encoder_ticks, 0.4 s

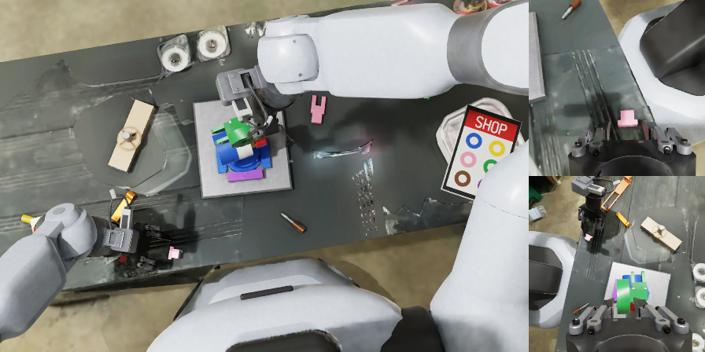R joints 60 71 -112 105 77 -23 -32, 387 -18 364, -5 26 -97, 99 16 -1, 29. L joints 43 -38 38 -79 9 -10 43, 230 190 17, -17 -47 -86, -94 34 0, 46. Camera 118 1 1500, 16 -3 -99, -18 -98 0
2733,2857,774,3247,2919,1785,1682,29,2543,1612,2481,1149,2151,1933,2537,46

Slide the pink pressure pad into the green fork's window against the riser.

2733,2857,774,3247,2919,1785,1682,29,2547,1606,2483,1159,2152,1932,2529,1
